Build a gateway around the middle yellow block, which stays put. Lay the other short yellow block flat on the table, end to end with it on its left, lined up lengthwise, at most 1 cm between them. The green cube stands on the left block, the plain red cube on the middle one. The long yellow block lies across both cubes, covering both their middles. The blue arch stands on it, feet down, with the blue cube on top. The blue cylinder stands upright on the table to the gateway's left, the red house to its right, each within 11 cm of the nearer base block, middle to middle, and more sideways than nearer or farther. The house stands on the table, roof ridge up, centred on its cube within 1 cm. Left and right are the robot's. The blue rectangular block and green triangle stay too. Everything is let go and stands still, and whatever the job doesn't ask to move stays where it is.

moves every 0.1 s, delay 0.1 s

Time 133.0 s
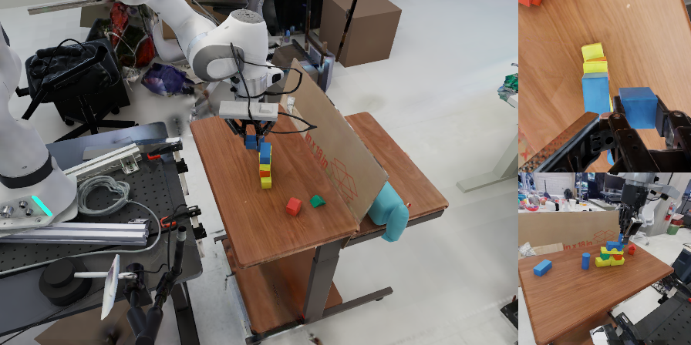C547 R496673441501600498400501509030e409534412

R521504508503497501490
R519507508503497501490
R518507507502497501490
R515505506502497501490
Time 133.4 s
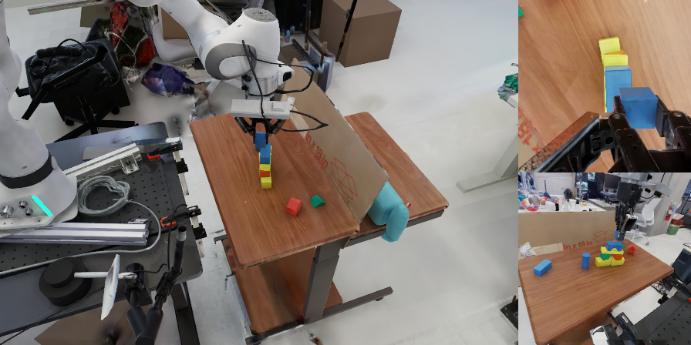C547 R502674443500600498400500508030e413536412

R510504504502497501490
R506505503502497500490
R503506502
R502506502
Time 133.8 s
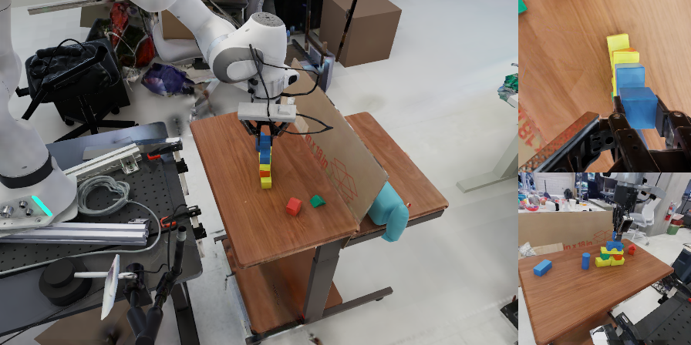C547 R504677443499600499400499508030e416539412

R503506502
R504503502
R505500502501498498490
R506498502501498498490
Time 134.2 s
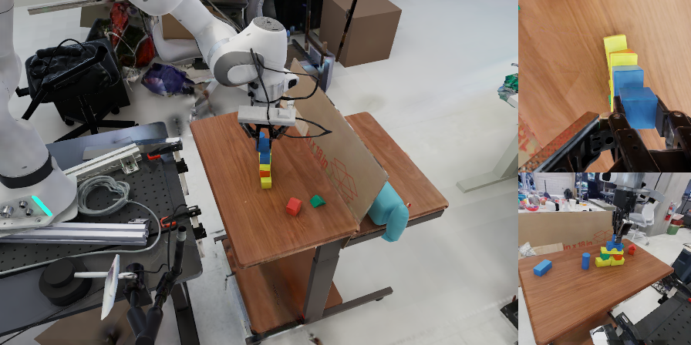C547 R503679444498600499400498508030e417540412

R505497502501498498490
R505497502501498498490
R504498502501498498490
R504498502501498498490
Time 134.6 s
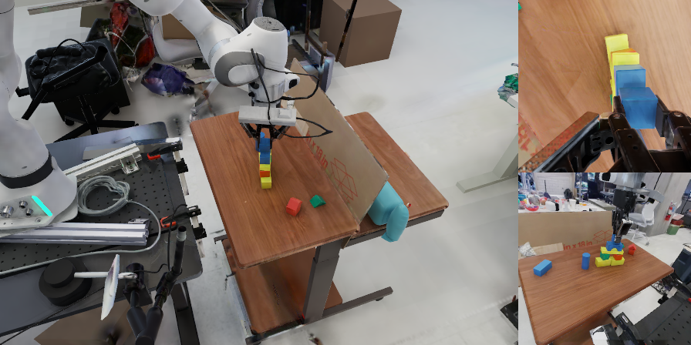C547 R504679444498600499400498508030e417540412

R503499501
hold
hold
hold
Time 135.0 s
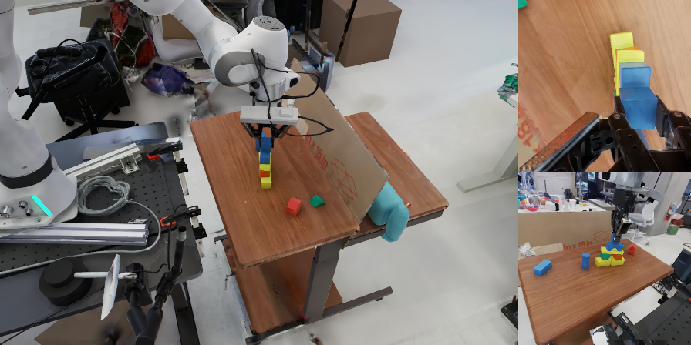C547 R505678444500600499400500506030e417540412

hold
R498500500
R497500501
R497500501
R497500501
R498500500
hold
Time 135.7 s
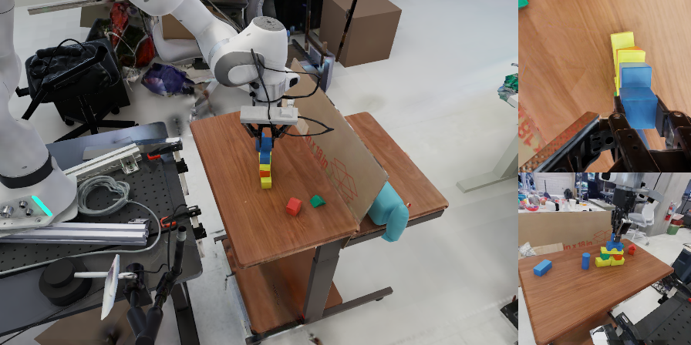C547 R505679444500600500400500506030e417540413

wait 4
R499499500
R499500500
R499500500500500500531
R499500500500500500531
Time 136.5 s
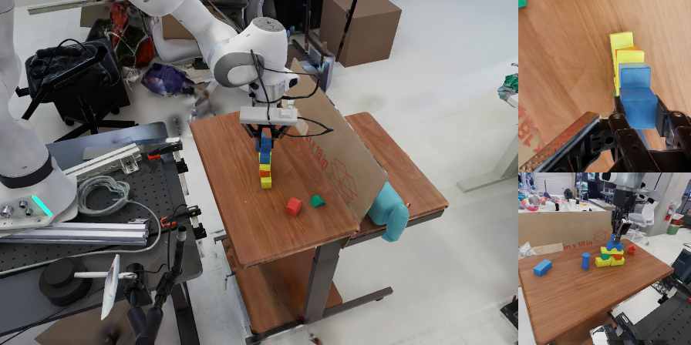C547 R505679444500600500400500506030e417540413

R500500500500500500530
R500500500500500500529
R500500500500500500519
R500500500500500500509
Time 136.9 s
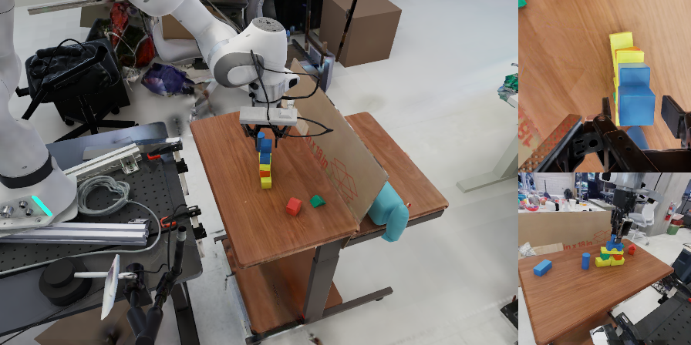C547 R505679444500600500400500506060e417540413

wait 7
R500490500
R500481500
R500463499
R499449497
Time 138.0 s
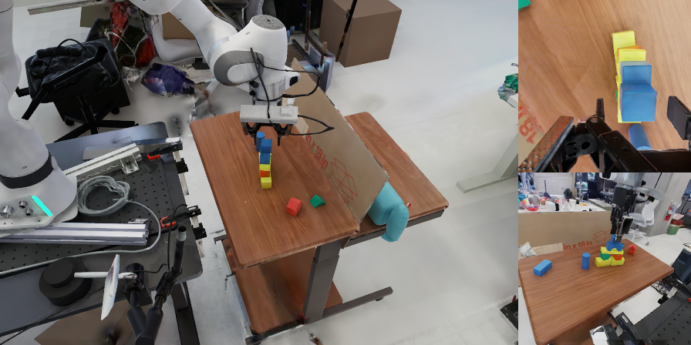C547 R506676444501600500400501506061e416539412

R503454483500506502500
R509464471500511503500
R512478464499514503500
R517493458499516503500
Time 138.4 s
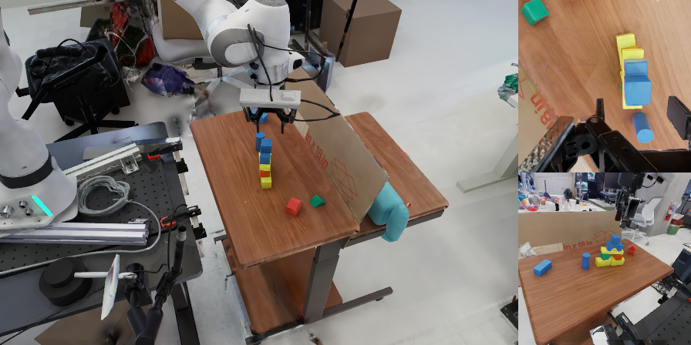C547 R508662438502600501401502513061e410534410

R520502458499518503500
R521506461500519503500
R524511462500519504500
R526515463500520504500
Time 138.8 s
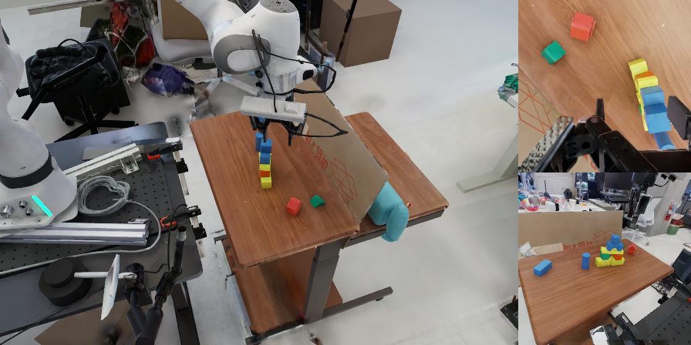C547 R512662427503600500404503526061e411535408

R526518464500520504500
R525526467500519504500
R524532469500518504500
R524536472500518503500
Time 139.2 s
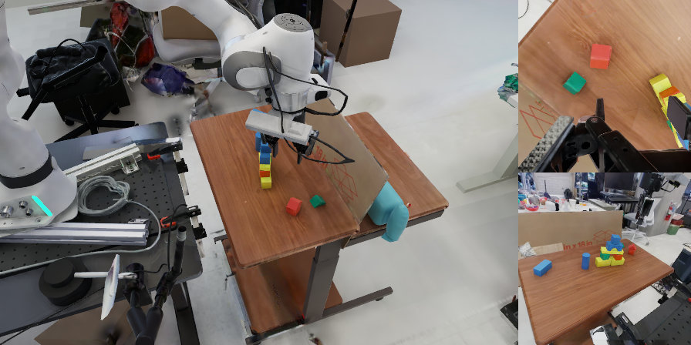C547 R518666414502600500410502544061e416539405

R520543480500514503500
R518547488500510502500
R515547495500507501500
R513541498500506500500
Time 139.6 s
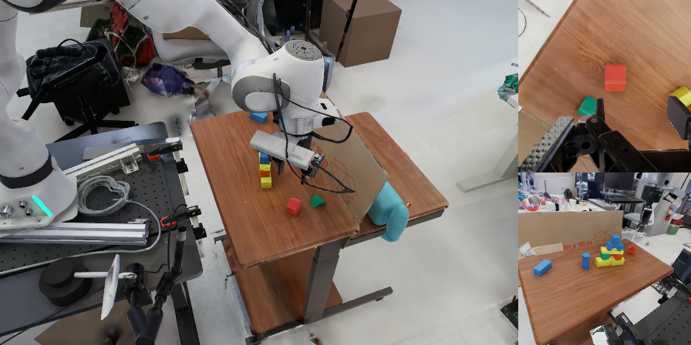C547 R521677408500600500415500552061e422544404

R512535499500505500500
R511528499500504500500
R510523499500503501500
R510520499500503501500
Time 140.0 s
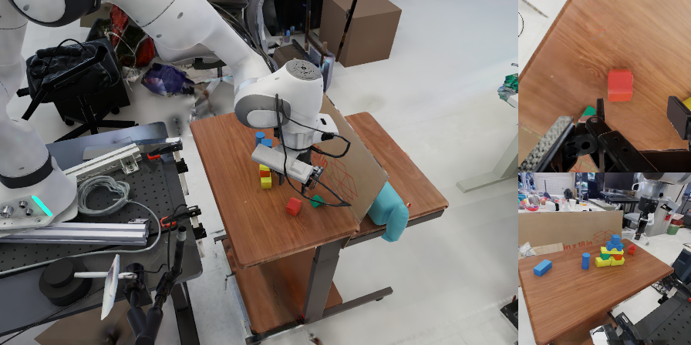C547 R521685409500600500416500554061e426548404

R509519499500503500500
R509518498500503500500
R508518498500503500500
R508518498500503501500
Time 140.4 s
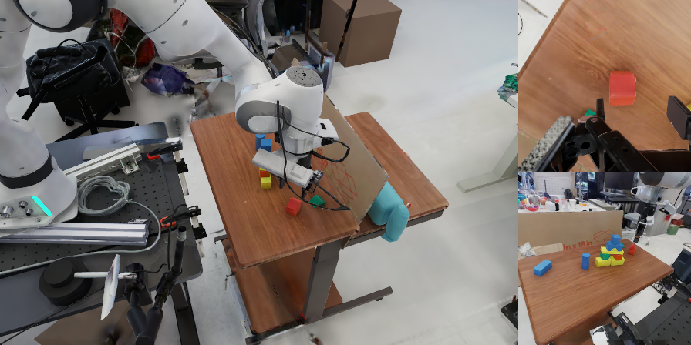C547 R522688409500600500416500554061e428551404

R508517499500503501500
R509514499500503500500
R509512499500503500500
R508509499500503500500
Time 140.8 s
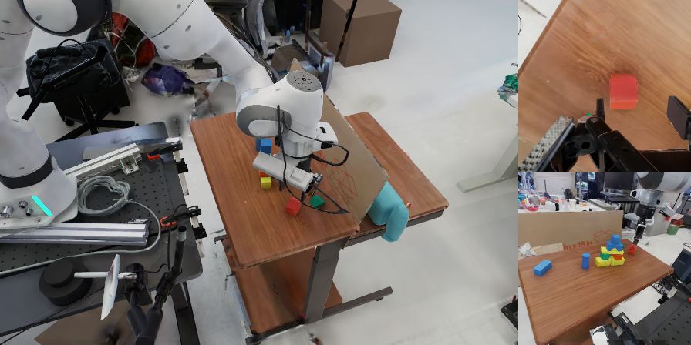C547 R522690409500600500416500554061e429552404

R507508499500503501500
R507508499500503501500
R507508499500503501500
R506508499
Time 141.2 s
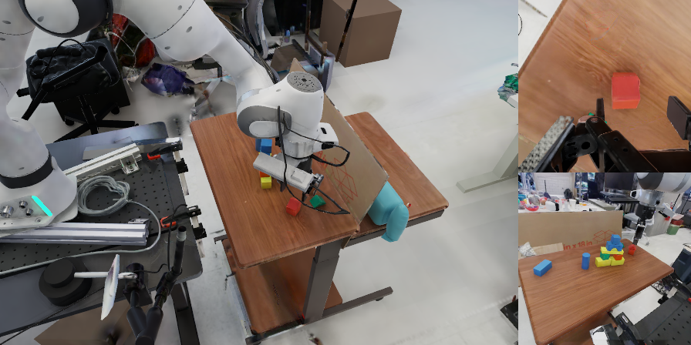C547 R523691408500600500416500554061e429553404

R503506499
R501503500
hold
R498498500
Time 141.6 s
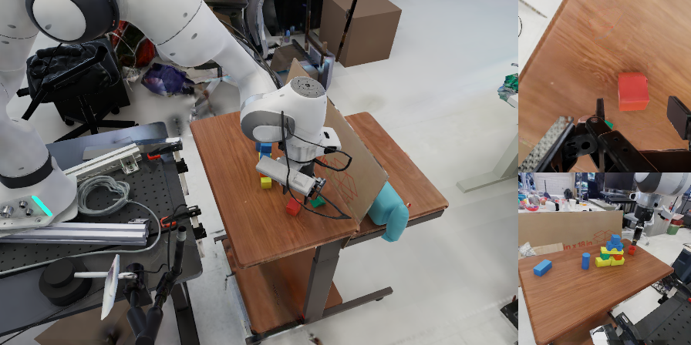C547 R524693408500600501417500556061e431555404

R498497499
R497498499
R498498499
R498498499
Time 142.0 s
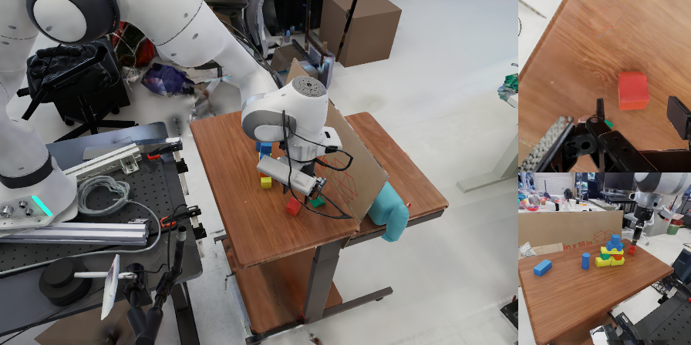C547 R524693408499600500417499556061e431555403

R498498500
R498498500
R498498500
R498498500
R498506500
R498514500
R498524500
R498533500
R502535500
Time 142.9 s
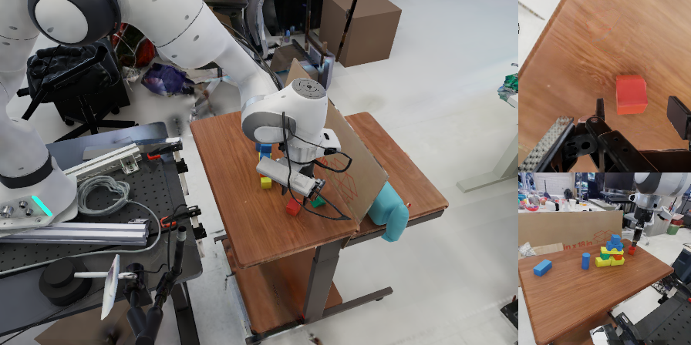C547 R523695408498600500417498556061e432556403

R507533500
R510524500500500497500
R511516500500500496500
R511510500500500496500
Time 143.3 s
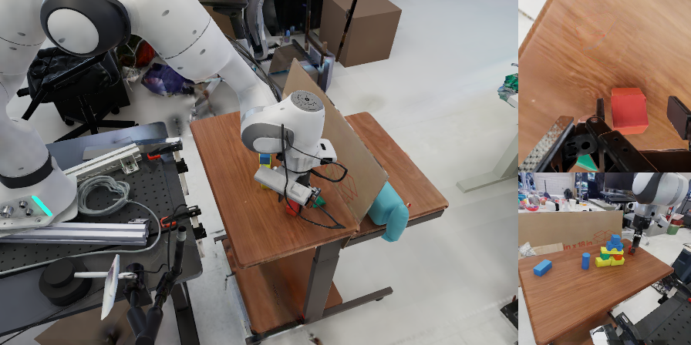C547 R521702408496600500417497556061e434560403

R510507500500500496500
R510506500500500497460
R509507500500500497460
R507507500500500498460
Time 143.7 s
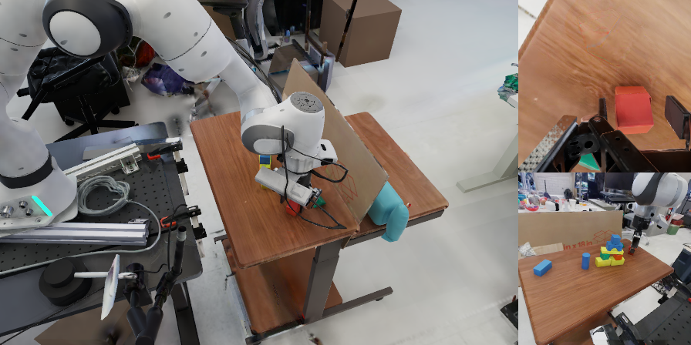C547 R523703408498600500417498556052e435560403

R505506500500500498460
R503504500500500499464
R501502499500500500471
R500502499500500500471
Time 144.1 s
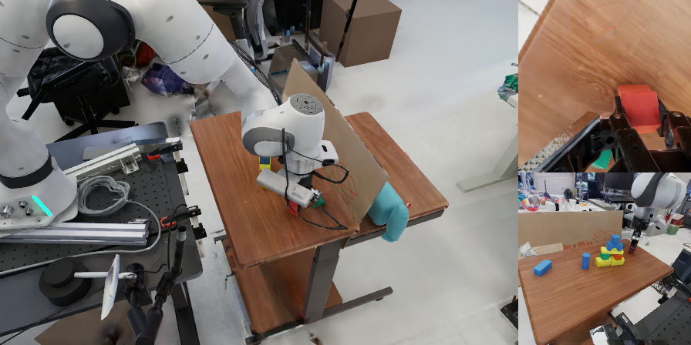C547 R524704408500600500417500556029e435561403

R499502499500500500471
R499502499
R499502499
R499502499
R499502499
R499495499
R499488499
R499473499
R499458500
R495438502
R488423505
R468422512
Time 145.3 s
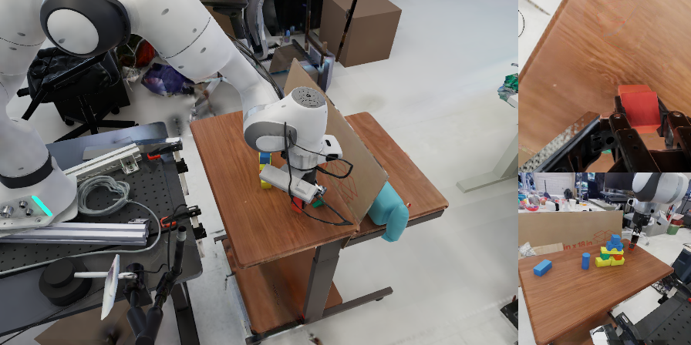C547 R527697408502600500417502556029e433558403

R464440512500500503490
R449448517500500504490
R444472519500500504490
R440490521499500504490
